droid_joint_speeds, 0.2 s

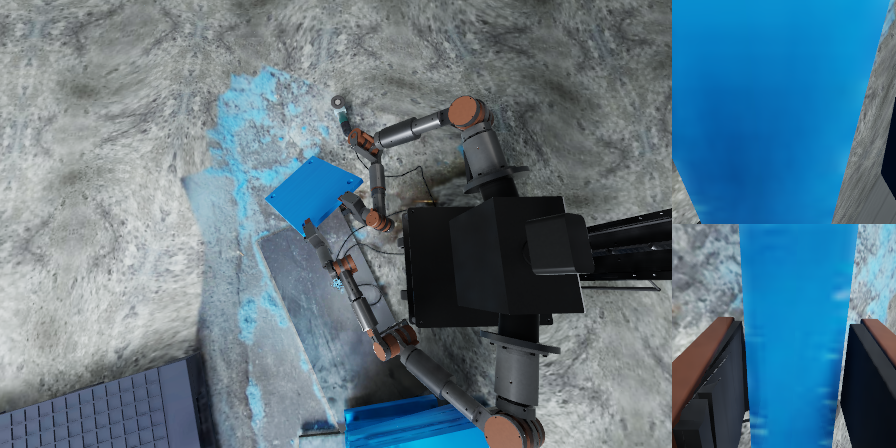R joints -47 78 18 -102 1 130 24, 399 -293 311, 53 -54 -65, 45 -47 76, 26. L joints -129 -109 147 -46 -27 31 -100, 538 -185 297, 29 -72 -62, 45 -47 76, 60. Camera 444 62 1497, -1 -21 -98, -100 3 0

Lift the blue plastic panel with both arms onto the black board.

[0.00, 0.00, 0.00, 0.00, 0.00, 0.00, 0.00, 1.00, 0.01, -0.01, 0.00, -0.01, 0.10, 0.02, -0.04, 0.74]
